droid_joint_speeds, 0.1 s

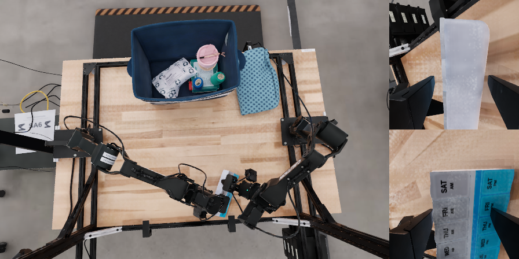R joints 49 109 66 -35 35 158, -213 -142 63, 24 54 -81, -32 -74 -59, 65. L joints -27 138 106 -16 -2 87, -273 -92 59, -27 -61 -75, 29 69 -66, 57. Camera -167 -6 1041, 19 -1 -98, -6 -100 0

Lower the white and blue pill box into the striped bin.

[0.01, 0.01, 0.02, -0.01, 0.00, 0.00, 0.21, 0.00, 0.00, -0.02, -0.01, 0.00, 0.00, 0.83]
